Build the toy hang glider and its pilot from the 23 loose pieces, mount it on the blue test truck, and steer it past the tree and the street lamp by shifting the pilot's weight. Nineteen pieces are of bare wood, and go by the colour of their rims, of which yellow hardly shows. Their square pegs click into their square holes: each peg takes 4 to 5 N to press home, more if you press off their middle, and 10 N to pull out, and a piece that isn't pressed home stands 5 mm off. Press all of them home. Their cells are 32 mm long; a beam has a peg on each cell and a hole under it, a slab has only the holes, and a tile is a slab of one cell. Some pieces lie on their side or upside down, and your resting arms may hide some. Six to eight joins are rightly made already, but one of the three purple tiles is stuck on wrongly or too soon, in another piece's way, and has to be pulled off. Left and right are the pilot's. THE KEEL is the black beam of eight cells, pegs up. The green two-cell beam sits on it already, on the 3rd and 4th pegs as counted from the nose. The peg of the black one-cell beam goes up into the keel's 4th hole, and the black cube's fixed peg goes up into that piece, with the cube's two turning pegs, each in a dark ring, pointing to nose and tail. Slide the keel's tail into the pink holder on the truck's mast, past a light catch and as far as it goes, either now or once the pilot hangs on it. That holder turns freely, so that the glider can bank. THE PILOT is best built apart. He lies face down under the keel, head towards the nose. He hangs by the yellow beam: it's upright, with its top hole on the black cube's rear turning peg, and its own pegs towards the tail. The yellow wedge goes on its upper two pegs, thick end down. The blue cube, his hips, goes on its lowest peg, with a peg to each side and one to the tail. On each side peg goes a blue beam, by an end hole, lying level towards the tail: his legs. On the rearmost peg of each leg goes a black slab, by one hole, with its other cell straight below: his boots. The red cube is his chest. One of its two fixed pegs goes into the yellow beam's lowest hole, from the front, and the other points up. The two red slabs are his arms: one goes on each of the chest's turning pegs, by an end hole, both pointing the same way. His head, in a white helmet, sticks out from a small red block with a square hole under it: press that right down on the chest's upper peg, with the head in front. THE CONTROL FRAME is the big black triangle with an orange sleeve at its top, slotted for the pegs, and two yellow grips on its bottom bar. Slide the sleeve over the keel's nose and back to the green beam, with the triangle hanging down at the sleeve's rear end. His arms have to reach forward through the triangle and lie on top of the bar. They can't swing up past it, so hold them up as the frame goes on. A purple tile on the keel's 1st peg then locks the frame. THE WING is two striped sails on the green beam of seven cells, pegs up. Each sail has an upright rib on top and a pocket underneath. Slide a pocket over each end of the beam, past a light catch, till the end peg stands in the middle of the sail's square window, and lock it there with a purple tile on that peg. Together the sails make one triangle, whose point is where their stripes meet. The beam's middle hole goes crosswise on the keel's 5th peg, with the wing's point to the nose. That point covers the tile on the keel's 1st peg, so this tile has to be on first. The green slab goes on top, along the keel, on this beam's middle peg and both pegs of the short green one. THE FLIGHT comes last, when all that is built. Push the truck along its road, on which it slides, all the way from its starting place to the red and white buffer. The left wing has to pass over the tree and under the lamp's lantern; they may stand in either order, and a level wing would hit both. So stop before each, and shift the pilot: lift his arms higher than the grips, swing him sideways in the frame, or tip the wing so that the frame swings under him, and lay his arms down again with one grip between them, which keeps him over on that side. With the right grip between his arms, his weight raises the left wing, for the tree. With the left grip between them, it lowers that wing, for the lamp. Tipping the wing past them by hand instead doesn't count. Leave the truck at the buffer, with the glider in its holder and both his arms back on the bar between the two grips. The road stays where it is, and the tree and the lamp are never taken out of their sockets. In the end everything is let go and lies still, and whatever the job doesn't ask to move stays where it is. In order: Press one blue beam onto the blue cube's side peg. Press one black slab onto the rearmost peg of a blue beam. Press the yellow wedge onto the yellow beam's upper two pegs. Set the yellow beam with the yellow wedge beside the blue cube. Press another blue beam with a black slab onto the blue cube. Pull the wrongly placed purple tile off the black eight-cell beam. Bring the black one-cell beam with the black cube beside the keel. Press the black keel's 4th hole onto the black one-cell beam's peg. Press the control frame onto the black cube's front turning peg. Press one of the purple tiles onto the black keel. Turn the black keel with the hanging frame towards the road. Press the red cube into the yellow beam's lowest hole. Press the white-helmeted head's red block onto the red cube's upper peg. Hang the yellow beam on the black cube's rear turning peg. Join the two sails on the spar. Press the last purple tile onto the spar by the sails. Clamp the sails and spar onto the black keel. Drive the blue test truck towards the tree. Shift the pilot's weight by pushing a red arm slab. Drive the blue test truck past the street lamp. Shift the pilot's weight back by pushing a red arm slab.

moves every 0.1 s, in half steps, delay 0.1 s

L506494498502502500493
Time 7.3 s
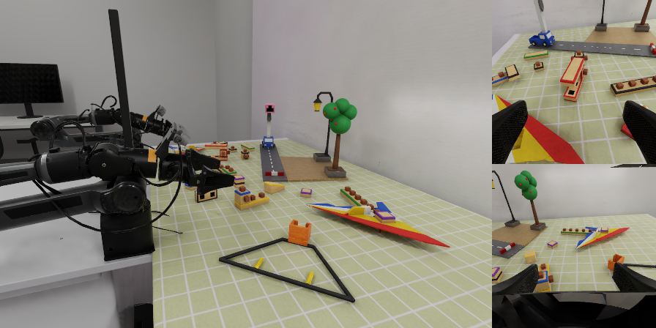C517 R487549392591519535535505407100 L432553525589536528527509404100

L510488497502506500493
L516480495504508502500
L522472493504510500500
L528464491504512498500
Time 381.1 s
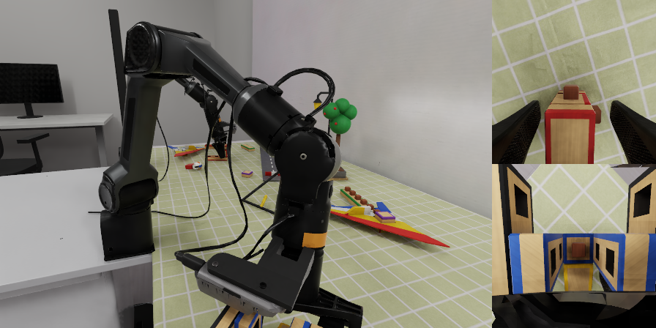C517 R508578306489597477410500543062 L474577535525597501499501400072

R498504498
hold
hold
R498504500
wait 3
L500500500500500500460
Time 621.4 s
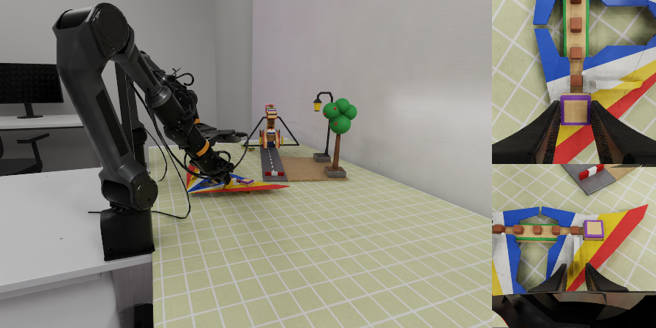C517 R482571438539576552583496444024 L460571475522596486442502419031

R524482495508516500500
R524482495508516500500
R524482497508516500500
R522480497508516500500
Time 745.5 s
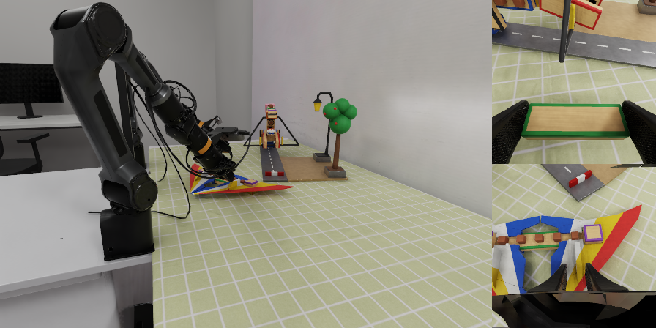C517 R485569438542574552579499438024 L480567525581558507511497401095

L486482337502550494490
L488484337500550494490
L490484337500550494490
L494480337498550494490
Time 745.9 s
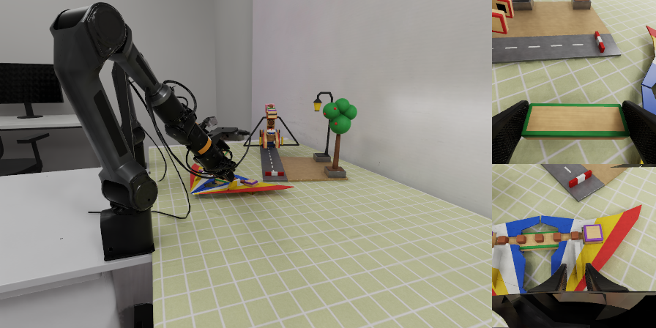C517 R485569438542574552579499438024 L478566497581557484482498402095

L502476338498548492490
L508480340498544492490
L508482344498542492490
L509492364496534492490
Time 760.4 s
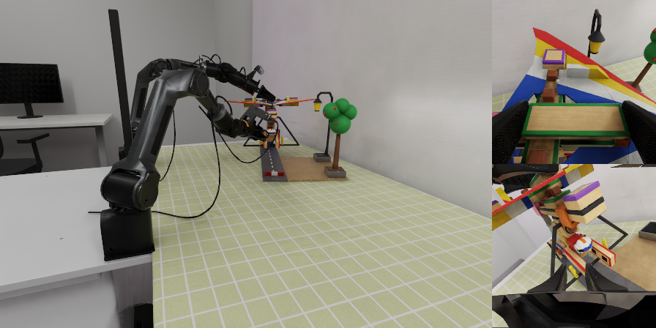C517 R511547520547518587578539450024 L527518543589546495496498400095

L496494502
L496494504
L496494504
L496496504
L496496504
L496494502
L496496504
L496496504
L496496504
L496494504
L496496504
L498496504
L498496504
L498496504
L498496504
L498496504
L498496502
L498498502
L498498502
L498498504
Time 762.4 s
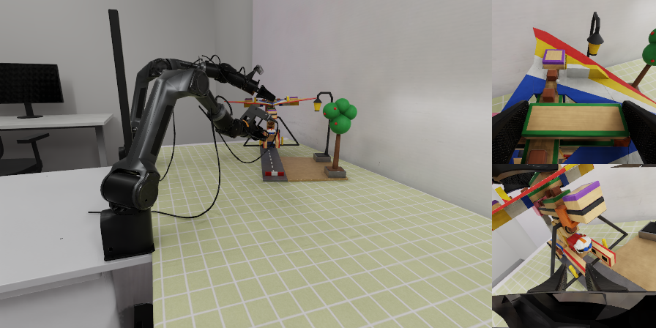C517 R511547520547518587578539450024 L527518543589545495496498400095

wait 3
L498502502
L498506500
L500506500
L500504500
hold
hold
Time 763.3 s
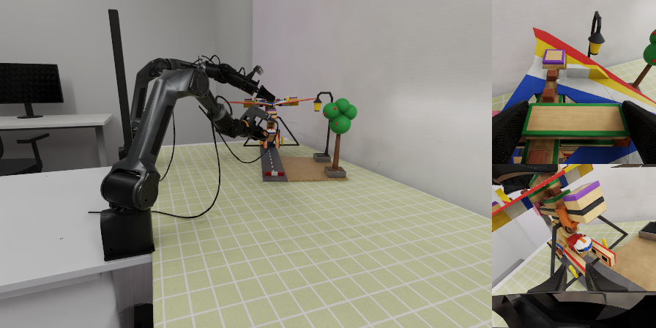C517 R511547520547518587578539450024 L526518543589545496496498400095

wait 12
L500500498
L502500496
L502500496
L500500496
hold
L500500496
L500498496
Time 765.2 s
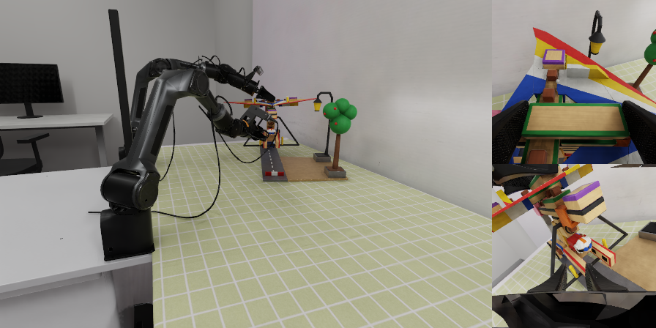C517 R511547520547518587578539450024 L526518543589545496496498400095

L500498496
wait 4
L500500498
L500502498
L500504498
L502506500
L502506500
L502508498
L502510498
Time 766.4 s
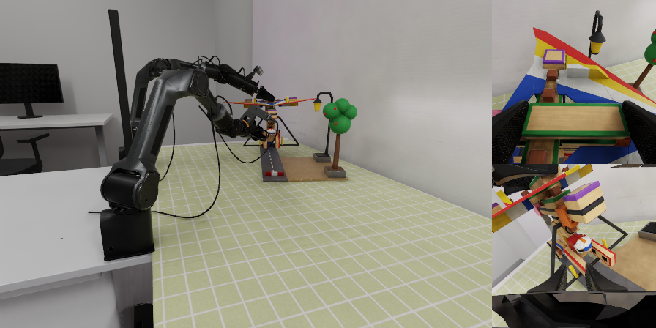C517 R511547520546518587578539450024 L526519543590544496497498400095

L502510498
L502508498
L502506498
L502506498
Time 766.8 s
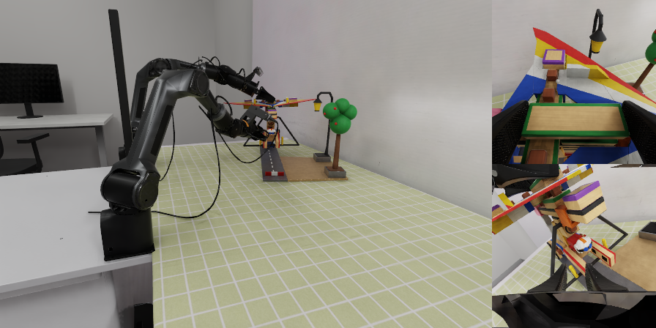C517 R511547520546518587578539450024 L526519543590544496497498400095

L502506498
L502506498
L502506498
L502506498
L502506498
L502504498
L502504500
L500504500
L500504500
L500504502
L500504500
L500504500
L500504500
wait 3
L500512500500502504490
L500518500
L500522500498502506490
L500524500498502506490
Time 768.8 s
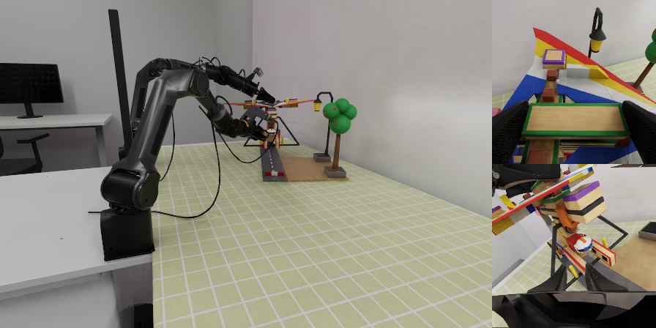C517 R511547520546518587578539450024 L526520543589545496497498400095

L500524500498502508490
L498526498498502508490
L498528496498502508490
L498526496498502508490
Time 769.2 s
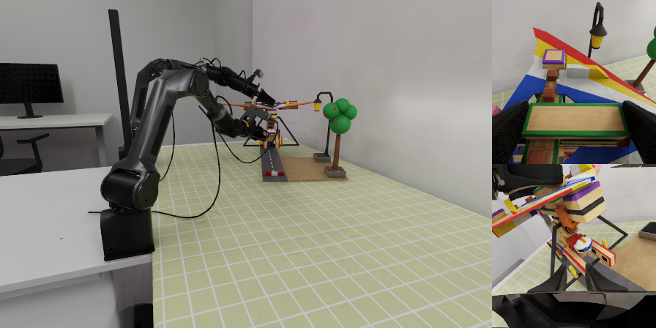C517 R511547520546518587578539450024 L526522543589546496496499400095

L498526498498502508490
L498526498496502508490
L498526498496502508490
L498526498496502508490
L498526498496502508490
L498526498496502508490
L498526496496502508490
L498524496496502508490
L500522498498502506490
L500522498498502506490
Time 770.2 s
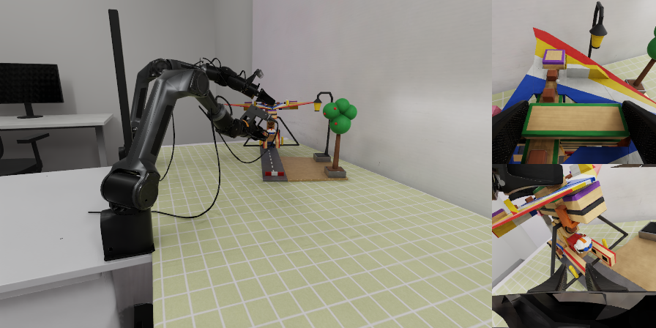C517 R511547520546518587578539450024 L526522543589546496496499400095

L500522498498502506490
L500522498498502506490
L500522498498502506490
L500522498496502506490
L500522498498502506490
L500520498498502506490
L500520498498502506490
L500520498498502506490
L500520498
L500520498
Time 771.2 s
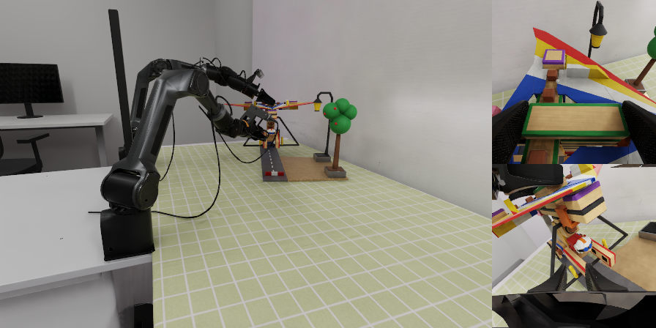C517 R511547520546518587578539450024 L527522543589546496496499400095

L500520498
L500520498
L500520498
L498520498
L498518498
L498518498
L498518498
L497562490493504516490
L495606484490508530490
L485664475486514543490
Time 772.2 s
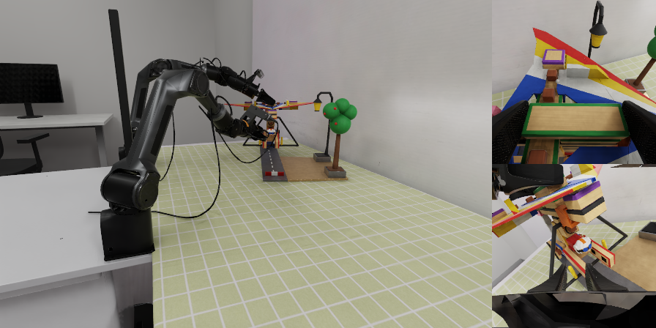C517 R511547520546518587578539450024 L527522543588547496496499400095

L474720469481518557490
L464726462481518557490
L456744458479520563490
L456740458481520561490
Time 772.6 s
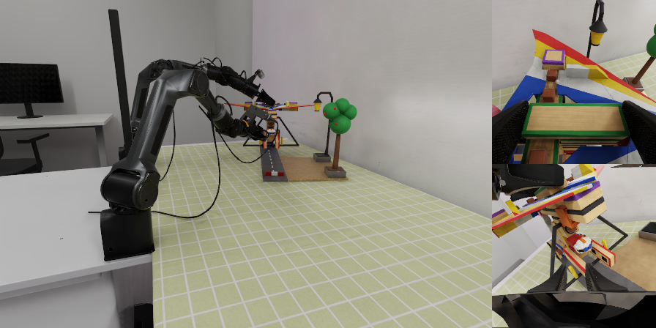C517 R511547520546518587578539450024 L527523543587548494495497400095

L456734458481520559490
L456732458481520559490
L454734458483520559490
L473642475490512536490
L492552492497504512490
L496500498502500498490
L498452506505494486490
L500472506505496490490
L498480504504496494490
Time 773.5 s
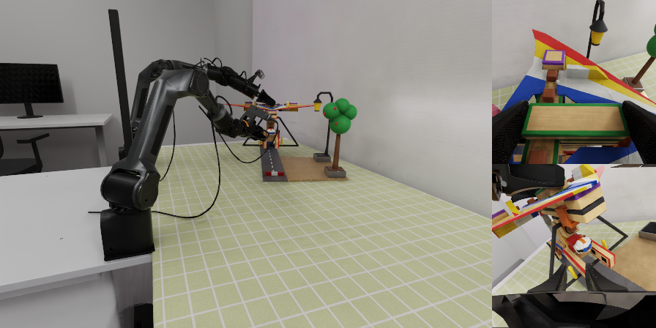C517 R511547520546518587578539450024 L527523543588548494495497400095

L498480502504498494490
L498480502502498494490
L498480502504498494490
L498482502504498494490
L498482502504498494490
L498480502504498494490
L498482502504498494490
L498482502504498494490
L498480502504498494490
L498482502502498494490
L498480502502498494490
L498482504504498494490
L498480502504498494490
L498480502504498494490
L498482502502498494490
L498482502504498494490
L498480502504498494490
L498480502502498494490
L498482502502498494490
L498482502504498494490
L498480502504498494490
L498480502502498494490
L498480502504498494490
L498482502504498494490
L498480502504498494490
L498482502
L500486500502498496490
L500486498500500496490
L500488498
L500488498500500498514
L500486498502500498505
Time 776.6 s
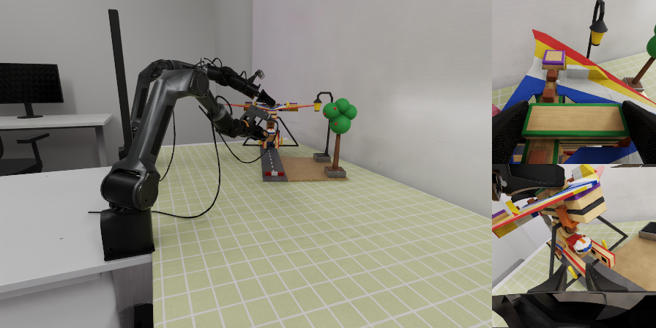C517 R511547520546518587578539450024 L527523543588548494496497400095

L500486498500500496505
L500478500502500494500
L500472500504498492500
L500472500504498492500
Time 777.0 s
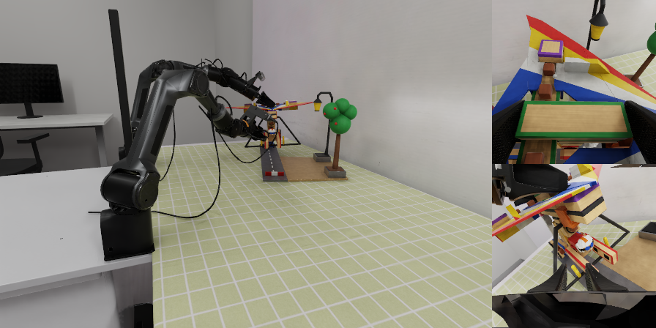C517 R511547520546518587578539450024 L527525543586550493495495400099

L500472502504498492500
L500472502504498492500
L500472502504498492500
L500472502504498492500
L500472502504498492500
L500474502504498492500
L500474502502498494500
L500478500
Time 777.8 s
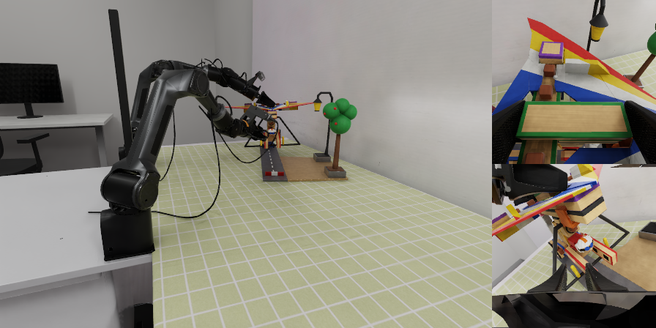C517 R511547520546518587578539450024 L527525543587549494495496400099

L500480500
L500478500
L500480500
L500480500
L500480500
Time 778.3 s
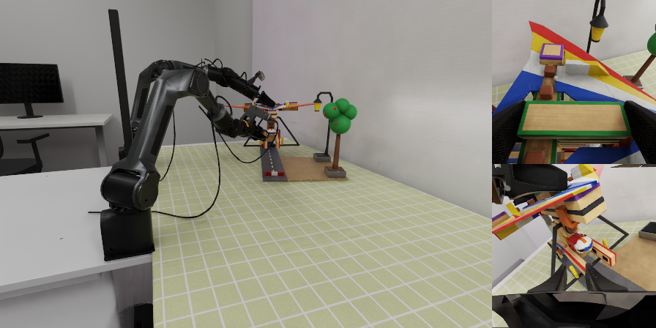C517 R511547520546518587578539450024 L527524543587549494495495400099

L500480500
L500478500
L500480500
L500484500
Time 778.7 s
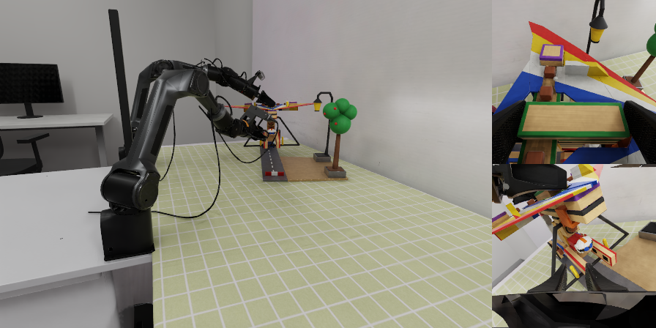C517 R511547520546518587578539450024 L527524543587549494495495400099

L500486502
L500486500
L500486502
L500488502
L500488502
L500488500
L500488502
L500488502
L500488502
L500488500
R502512500493498490476 L476476501
R502526500485494481476 L452466500
